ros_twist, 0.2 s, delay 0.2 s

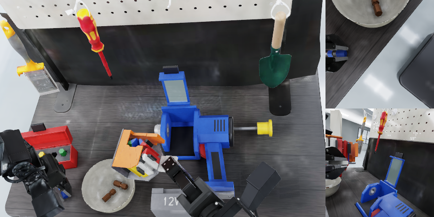R 429 -48 165, 72 67 -17, 1 -27 -96, 7. L 409 242 22, -5 -5 -100, -65 76 -1, 13. Camera 154 -200 856, 49 23 -84, 12 -97 -19

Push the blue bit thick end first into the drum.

right_twist: {linear: {x: 0.000, y: 0.000, z: 0.000}, angular: {x: 0.00, y: 0.00, z: 0.00}}
right_gripper: {position: 0.000}
left_twist: {linear: {x: 0.001, y: 0.001, z: 0.002}, angular: {x: -0.01, y: -0.01, z: 0.00}}
left_gripper: {position: 0.026}
